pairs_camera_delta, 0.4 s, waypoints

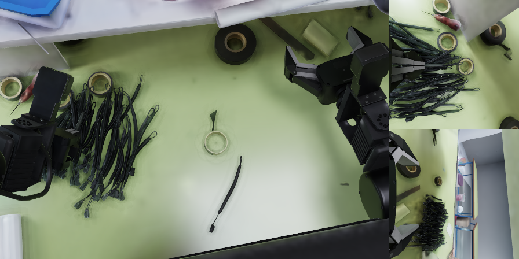R 205 -161 828, -31 -82 48, 95 -31 9, 107. L -226 15 881, 12 -11 99, 94 34 -8, 3. Camera 905, 0 -23 -97

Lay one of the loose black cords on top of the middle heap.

L: position x=+0 y=+2 z=+1 rotation rx=-0.2 ry=+0.0 rz=+0.1 grip=+17
